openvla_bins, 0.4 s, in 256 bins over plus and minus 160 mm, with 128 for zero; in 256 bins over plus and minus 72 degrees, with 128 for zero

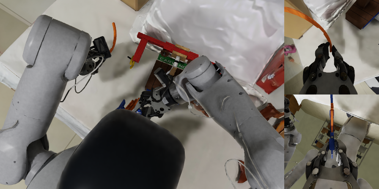R -15 54 1008, -75 40 53, 62 71 35, 16. L -138 -128 1133, 55 -29 78, 39 92 7, 5. Camera 1221, 0 -23 -97

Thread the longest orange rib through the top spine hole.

128 128 128 128 128 128 0 120 183 111 124 150 184 0
